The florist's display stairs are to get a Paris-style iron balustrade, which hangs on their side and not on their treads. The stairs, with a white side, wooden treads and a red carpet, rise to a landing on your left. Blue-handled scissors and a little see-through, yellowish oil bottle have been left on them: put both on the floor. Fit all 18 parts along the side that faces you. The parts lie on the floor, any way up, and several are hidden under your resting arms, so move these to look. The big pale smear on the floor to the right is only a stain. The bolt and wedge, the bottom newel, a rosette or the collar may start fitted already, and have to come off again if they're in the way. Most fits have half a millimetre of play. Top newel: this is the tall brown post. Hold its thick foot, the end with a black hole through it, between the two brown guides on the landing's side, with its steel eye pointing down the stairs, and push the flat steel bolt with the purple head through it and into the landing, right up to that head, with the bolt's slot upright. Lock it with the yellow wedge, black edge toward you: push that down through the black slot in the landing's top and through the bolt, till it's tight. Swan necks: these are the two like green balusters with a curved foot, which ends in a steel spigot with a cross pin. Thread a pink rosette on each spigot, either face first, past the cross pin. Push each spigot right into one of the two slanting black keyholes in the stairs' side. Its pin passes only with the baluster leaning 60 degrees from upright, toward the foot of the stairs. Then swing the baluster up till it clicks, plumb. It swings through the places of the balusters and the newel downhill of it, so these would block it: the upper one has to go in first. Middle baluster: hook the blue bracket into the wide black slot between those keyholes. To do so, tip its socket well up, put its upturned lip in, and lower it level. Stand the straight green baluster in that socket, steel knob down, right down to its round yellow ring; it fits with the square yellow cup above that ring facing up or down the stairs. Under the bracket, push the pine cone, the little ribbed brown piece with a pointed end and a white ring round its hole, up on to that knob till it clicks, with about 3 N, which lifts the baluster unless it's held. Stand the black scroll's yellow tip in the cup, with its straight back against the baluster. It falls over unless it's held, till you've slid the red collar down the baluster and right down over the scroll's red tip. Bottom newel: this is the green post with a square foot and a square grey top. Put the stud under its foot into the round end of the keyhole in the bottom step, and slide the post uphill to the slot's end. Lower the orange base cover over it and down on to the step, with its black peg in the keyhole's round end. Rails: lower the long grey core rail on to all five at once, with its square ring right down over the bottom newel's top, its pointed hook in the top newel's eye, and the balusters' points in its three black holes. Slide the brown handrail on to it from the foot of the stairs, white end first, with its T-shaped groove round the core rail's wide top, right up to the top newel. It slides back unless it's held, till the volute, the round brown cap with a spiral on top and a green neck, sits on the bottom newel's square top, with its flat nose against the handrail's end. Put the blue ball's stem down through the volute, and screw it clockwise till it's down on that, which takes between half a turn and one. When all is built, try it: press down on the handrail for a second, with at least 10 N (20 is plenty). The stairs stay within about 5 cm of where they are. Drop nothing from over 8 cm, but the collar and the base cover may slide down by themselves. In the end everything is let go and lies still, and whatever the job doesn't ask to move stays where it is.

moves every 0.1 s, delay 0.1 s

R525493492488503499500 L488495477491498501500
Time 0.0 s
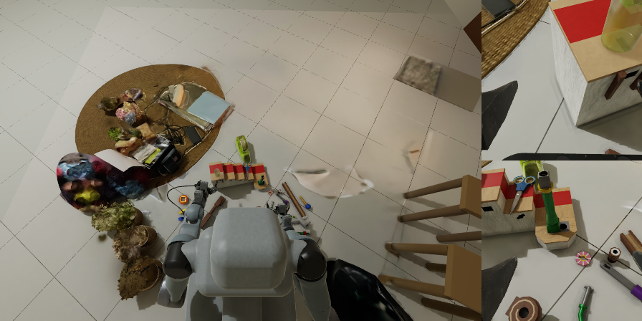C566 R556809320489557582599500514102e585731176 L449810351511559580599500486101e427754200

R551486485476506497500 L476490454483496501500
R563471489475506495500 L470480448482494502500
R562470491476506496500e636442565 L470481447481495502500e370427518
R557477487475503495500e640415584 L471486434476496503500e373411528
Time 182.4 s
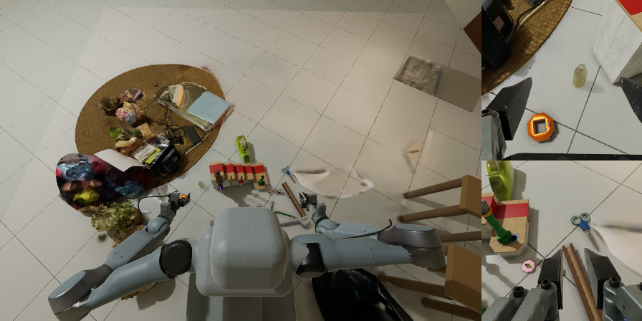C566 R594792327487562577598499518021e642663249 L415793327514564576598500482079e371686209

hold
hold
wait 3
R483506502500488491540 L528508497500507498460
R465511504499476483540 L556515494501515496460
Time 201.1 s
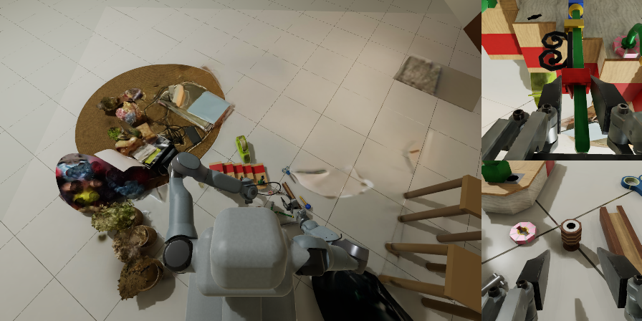C566 R579853340464548580591499541045e625736239 L507809353492587549402502481025e437694328

R492513526 L498502498
R497510518e486515503 L498502498
R498506511e490511499 L498502498
R502503505 L498502498
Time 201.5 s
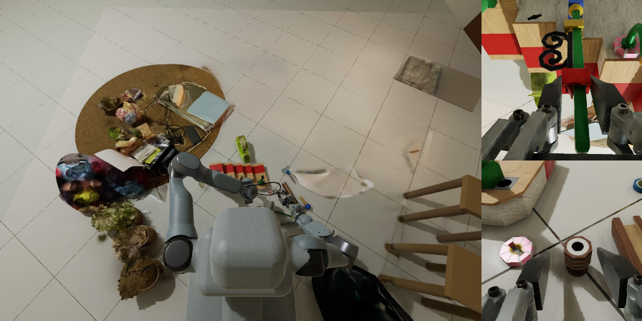C566 R576857347465548581591499541045e620743241 L507809353492587549402502481025e437694328

R502501502 L498502498
L498502498
L498502498
L498502498
L498502498
L498502498
L498502498
L498502498
L498502498
L498502498
L498502498
L498502498
R500500500500501500460 L498502499
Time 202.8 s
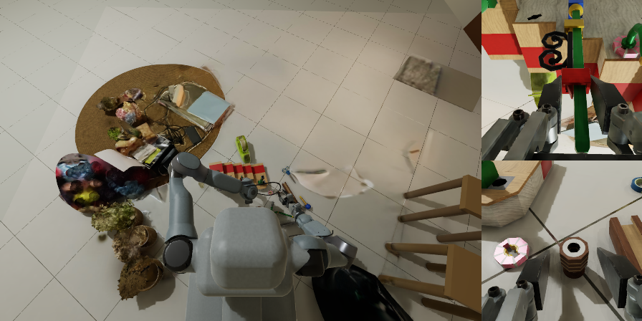C566 R576857348465548581591499541045e619743241 L507809353492587549402502481025e437694328

R500500500500501500460 L498502498
R499500499500500500467 L498502498
R499500499500500500477 L498502498
R499500499500500500477 L498502498
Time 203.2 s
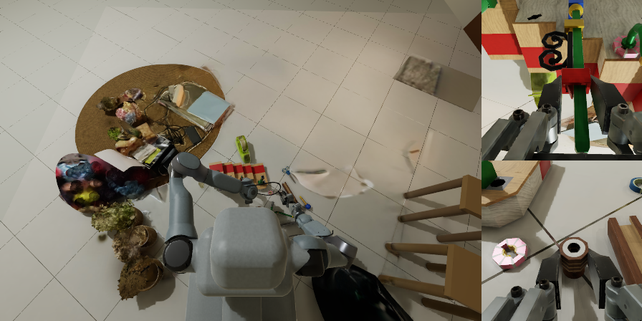C566 R576857348465548581592499540023e620742241 L507809353492587549402502481025e437694328

R499500499500500500477 L498502498
L498502498
L498502498
L498502498
L498502498
L498502498
L498502499
L498502499
L498502498
L498502498
L498502498
L498502498
L498502498
L498502498
R494482499 L498502499
R488464499500498500490 L498502498
R461468497500493501490 L498502498
R438480496500491502490 L498502498
R427488493500490503490 L498502498
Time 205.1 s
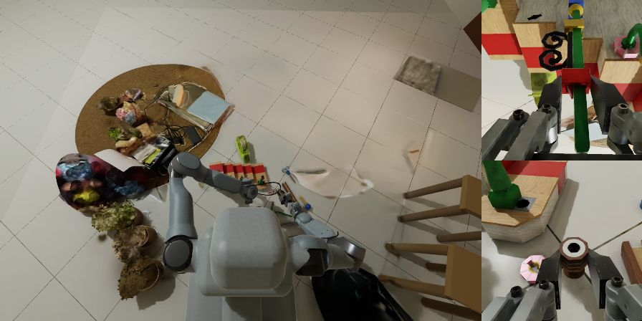C566 R564848346460549577588498547024e623739240 L507809353492587549402502481025e437694328

R429488494500489503490e488513499 L498502498
R432489495500489502490e486515500 L498502498
R433489497500490502490 L498502498
R433498504500488501490 L498502498
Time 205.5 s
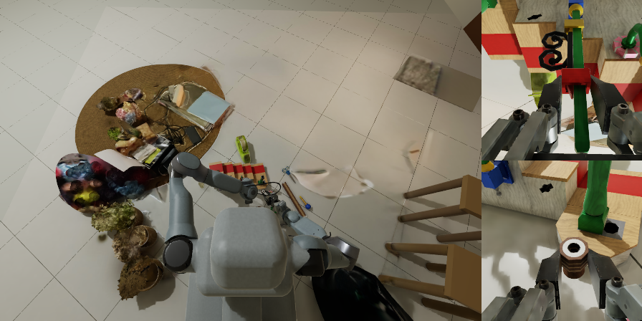C566 R535845342447549570580500560024e617744242 L507809353492587549402502481025e437694328

R433506512501485501490 L498502499
R440517521501483500490 L498502498
R448525526501482498490 L498502498
R463523524501487497490 L498502499
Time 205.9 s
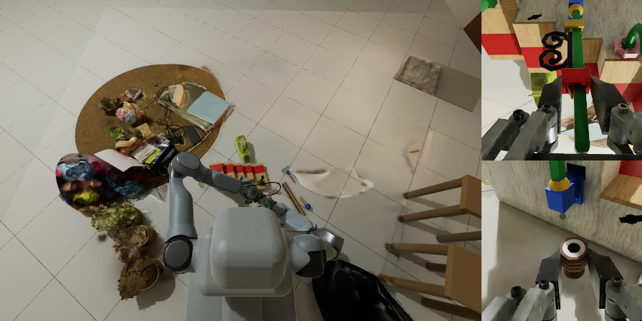C566 R508850348431547555562500578024e606752253 L507809353492587549402502481025e437694328

R474518519501491498490e468513526 L498502498
R489512509500495499490e482508511 L498502498
R499504507 L498502498
R505502503 L498502498
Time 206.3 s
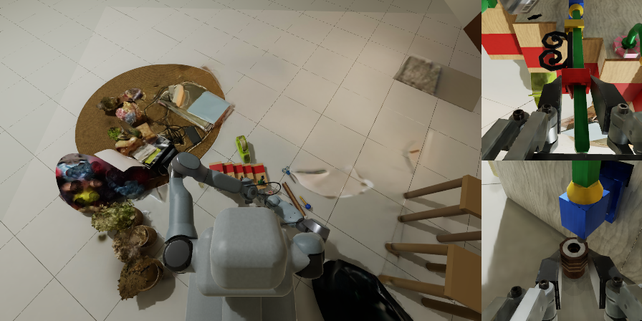C566 R501854352427548549556499583024e597757262 L507809353492587549402502481025e437694328

R501500502 L498502498
R501499502 L498502498
L498502498
L498502498
L498502498
L498502498
L498502498
L498502498
L498502498
L498502498
R500498500 L498502498
R500496501501500500490 L498502498
R499494501502500500490 L498502498
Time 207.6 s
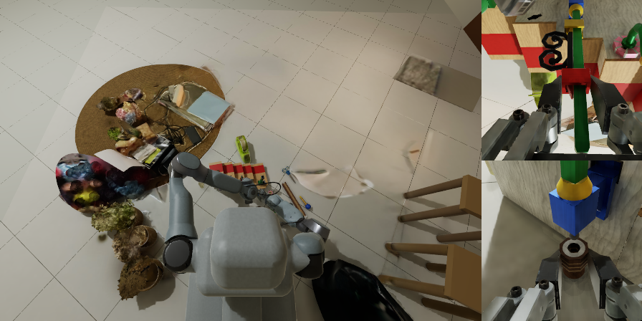C566 R501854353427548549556498583024e597756262 L507809353492587549402502481025e437694328

R499494501 L498502498
R499496500 L498502498
L498502498
L498502498
